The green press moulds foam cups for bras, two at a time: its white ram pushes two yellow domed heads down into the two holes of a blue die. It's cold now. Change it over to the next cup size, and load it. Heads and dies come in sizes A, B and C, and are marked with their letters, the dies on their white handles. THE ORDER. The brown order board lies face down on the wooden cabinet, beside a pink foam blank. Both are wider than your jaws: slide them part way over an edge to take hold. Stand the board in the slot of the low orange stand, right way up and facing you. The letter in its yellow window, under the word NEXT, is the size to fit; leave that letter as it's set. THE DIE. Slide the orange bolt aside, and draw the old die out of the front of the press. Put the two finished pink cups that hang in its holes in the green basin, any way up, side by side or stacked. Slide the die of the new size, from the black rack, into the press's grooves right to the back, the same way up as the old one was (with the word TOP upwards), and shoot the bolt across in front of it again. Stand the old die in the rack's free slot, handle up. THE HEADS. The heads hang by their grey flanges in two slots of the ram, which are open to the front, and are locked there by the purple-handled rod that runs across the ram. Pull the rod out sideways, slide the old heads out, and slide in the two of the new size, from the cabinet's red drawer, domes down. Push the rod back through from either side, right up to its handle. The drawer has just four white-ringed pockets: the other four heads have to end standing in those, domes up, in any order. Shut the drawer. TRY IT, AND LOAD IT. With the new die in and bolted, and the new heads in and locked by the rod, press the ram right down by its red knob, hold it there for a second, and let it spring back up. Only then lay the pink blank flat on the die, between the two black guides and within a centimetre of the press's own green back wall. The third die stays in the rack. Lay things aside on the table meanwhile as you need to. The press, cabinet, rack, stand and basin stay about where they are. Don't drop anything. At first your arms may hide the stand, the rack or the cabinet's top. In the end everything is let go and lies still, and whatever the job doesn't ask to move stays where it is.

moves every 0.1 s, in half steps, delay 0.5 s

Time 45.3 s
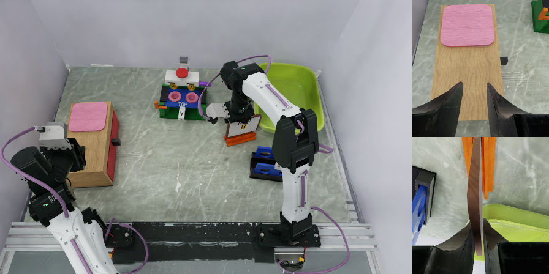C559 R544708390499600500472499596008 L413683349496534594600498505031

R498492497
R498492497
R498494497
R498492497
R498492497
R498492497
R498492497
R498494497
R498494497
R498496497
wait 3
R498500501
hold
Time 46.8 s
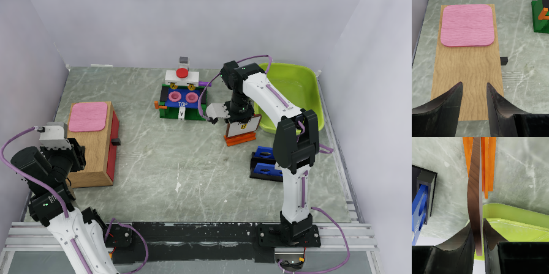C559 R544707389498600501472499596008 L413683349496534594600498505031

R497498504
R498500505
R498500505
R498500505
R498500505
R498500505
R497500504
R497500504
R497500504
R498500505
R497500504
R497500504
R497500504
R497500504
R498500505
R497500504
R497500504
R497500504
R497500504
R497500504
R497500504
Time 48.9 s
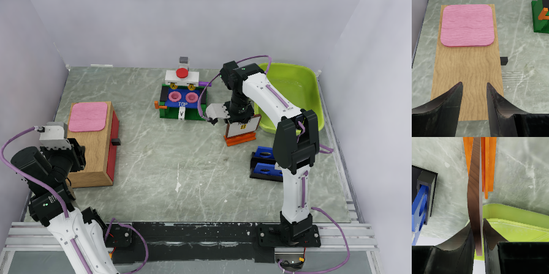C559 R543707389498600501471499596008 L413683349496534594600498505031

R497500504
hold
hold
R502506499
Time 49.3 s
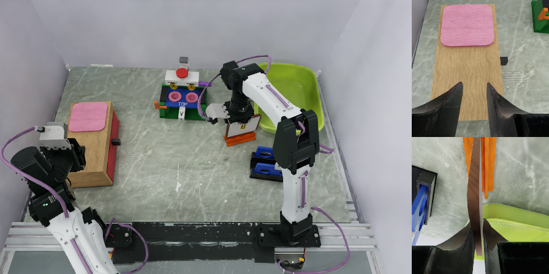C559 R543707389498600501471498596008 L413683349496534594600498505031

R502506499
R502506499
R502508499
R502512499
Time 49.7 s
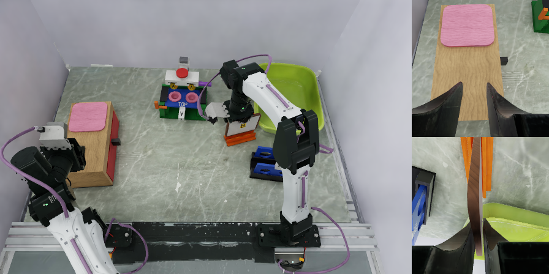C559 R543707390498600502471497596008 L413683349496534594600498505031

R502520499495500498493
R503528496492500498493
R503536496490500494493
R503540496488500495493
R503534498490500494493
R503526496492500498493
R503520498494500497493
R502516499
R503518501
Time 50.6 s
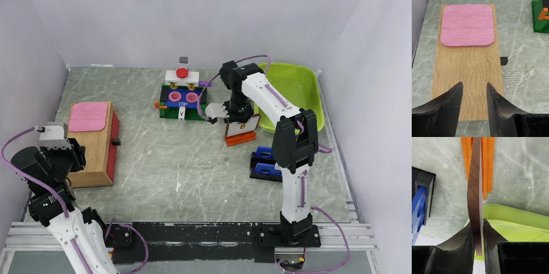C559 R543708390499600500471499596008 L413683349496534594600498505031

R501522502
R502524503497500499493
R502524503
R502524503
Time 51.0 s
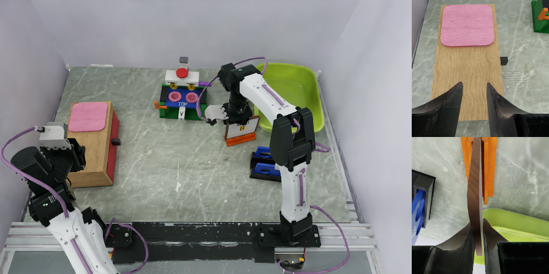C559 R543711390500600498471502596008 L413683349496534594600498505031

R503522501
R503522501
R503522501
R504520500
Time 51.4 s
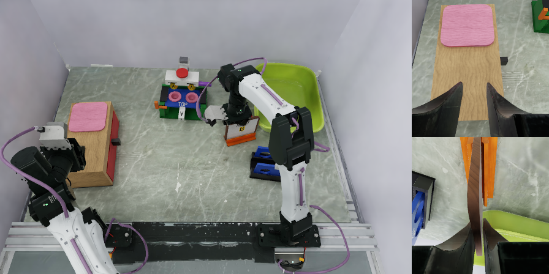C559 R543712390500600497471502596008 L413683349496534594600498505031

R504520500
R504518500
R504516500
R504516500
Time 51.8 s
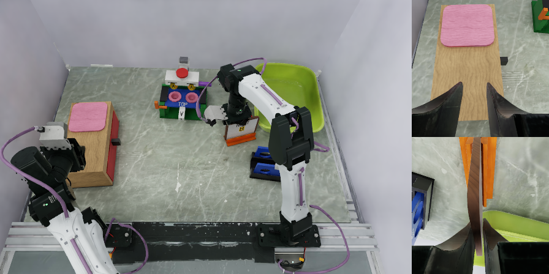C559 R543713390500600497471502596008 L413683349496534594600498505031

R504516500
R504516500
R504516500
R504516500
R504512500
R504508500
R503506498
R503506498
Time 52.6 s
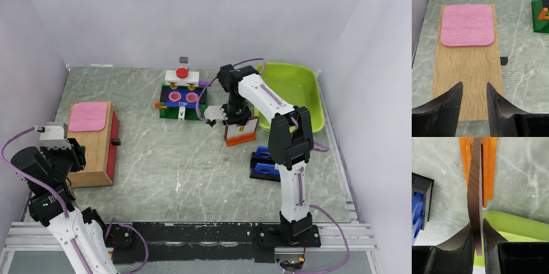C559 R543713390500600497471503596008 L413683349496534594600498505031

R503506498
R503506498
R503506498
R503506498
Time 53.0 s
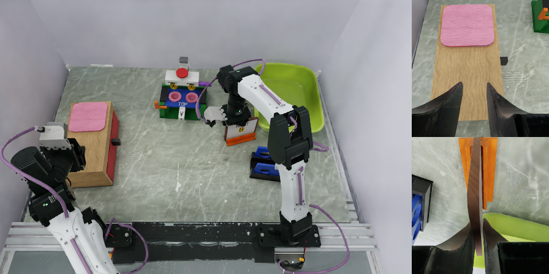C559 R542714391500600497471503596008 L413683349496534594600498505031

R503506498
R503506498
R503504498
R503504498
R503502498498500501540 L507500508500500500510
R503498496498500501540 L511502517500502500510
R501480497500500500536 L528502537501502502507
R502462495500500500505 L537504555502502499500
R502442492503500501500 L542508571502498499500
R505422493506502503500 L531510577502492499500
R504414491509502504500 L515504569504486500500
R503408485513506507500 L516498571507486501500
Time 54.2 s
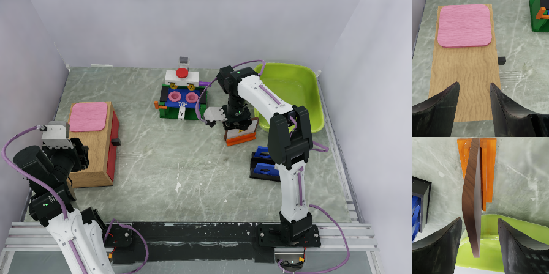C559 R542715391500600497471503596046 L415683350498535594600498502040

R501402481517510511500 L525492573510488501500
R501404481518512513500 L529490569512492500500
R499416478520520516500 L535490572511494499500
R494438473518526520500 L535482576513494499500
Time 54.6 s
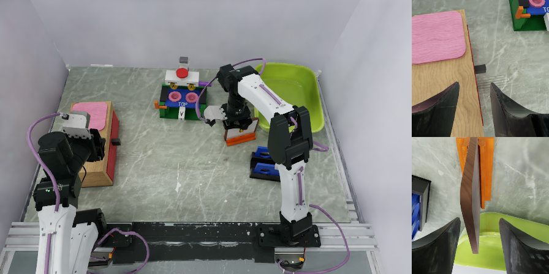C559 R542713391500600498471502596049 L427686360509538592600498491040

R490458474514526522500 L534474573515494498500
R480462481516530525500 L542470575519498497500
R474462487521532530500 L542464580522498495500
R473460488521532530500 L544466579520500496500
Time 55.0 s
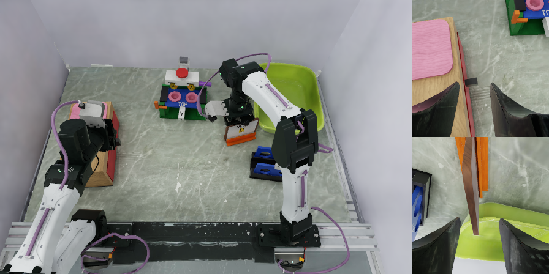C559 R542705391497600505473495596049 L432689368509541591600499491040

R469458490522532531500 L549478580519500497500
R467456493523532533500 L549482580520500496500
R464460493523532533500 L550488582519502494500
R462460489523532533500 L550492582519502494500
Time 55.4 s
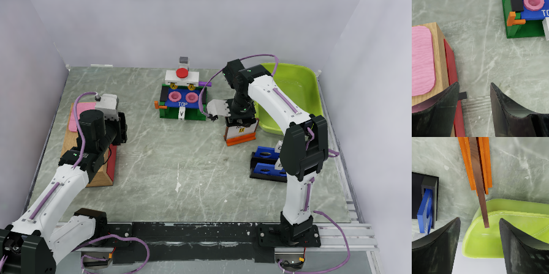C559 R543703387491599511485487598049 L439694378509543590599500489040

R459458493523532533500 L553488583519502494500
R460456495524532535500 L557486583519502494500
R460456495526532534500 L557486587519502494500
R460458495527534536500 L552486590519502494500
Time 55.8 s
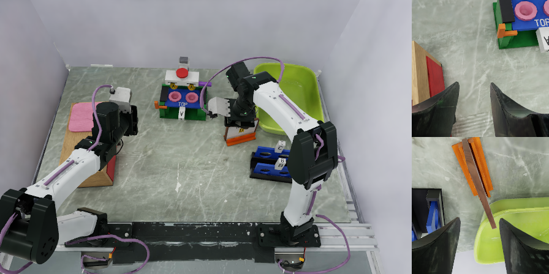C559 R542702386485597520499480598049 L446698387512543589599501486040

R463456495526532534500 L543484581519500494500
R463454500528536537500 L537480583518500495500
R464452502530540538500 L531476585517500493500
R463452500532544542500 L526470579515500494500
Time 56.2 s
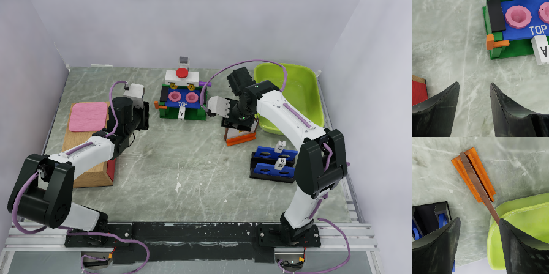C559 R539702384480593530515473595049 L453705397515543589598501482040

R460448502535546542500 L518470565513500495500
R459448504536548544500 L511470537511500496500
R461446508538550543500 L506470524510500497500
R464452509537552546500 L504472516510500497500
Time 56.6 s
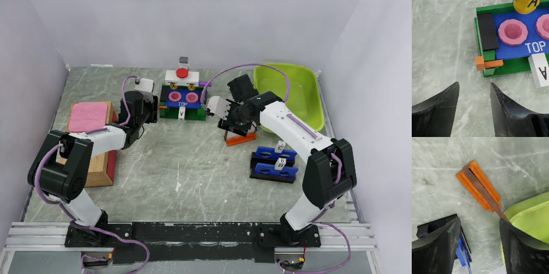C559 R536701382474588540531468590049 L459709408517542589598501481040

R465454508537554546500 L504472516510500497500
R468456509538554548500 L504472516510500497500
R467456511540554547500 L503474514510500497500
R467454511541554548500 L504474516510500497500
